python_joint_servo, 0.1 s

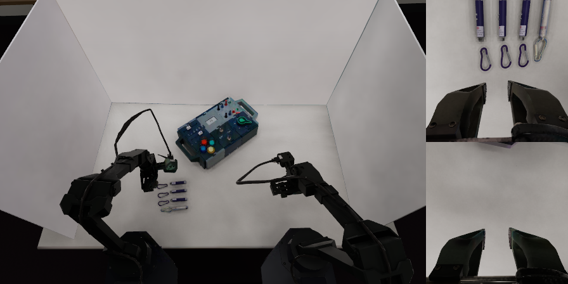R joints 9 -23 55 -1 57 0, 196 -259 154, 0 -1 -100, -17 98 -1, 30. L joints -6 6 40 -1 48 77, 281 256 87, -8 -1 -100, -99 -7 8, 28. Camera -127 5 1078, 51 0 -86, -3 -100 -2
right.servo_j([0.165, -0.399, 0.951, -0.021, 1.001, 0.004])
right.gripper.move(0.030)
left.servo_j([-0.103, 0.098, 0.703, -0.014, 0.832, 1.351])
left.gripper.move(0.028)

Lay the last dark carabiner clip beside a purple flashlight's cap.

left.servo_j([-0.106, 0.088, 0.697, -0.014, 0.837, 1.358])
